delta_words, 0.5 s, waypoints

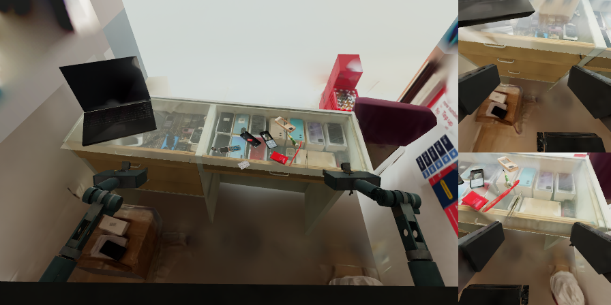R 418 738 486, 0 67 74, 100 -1 0, 80. L -394 737 500, 1 67 75, 100 0 -1, 80. Base. Camera 832, -1 78 63, 100 1 0

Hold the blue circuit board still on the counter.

R up 1 tipaway 0 L right 0 B524500513
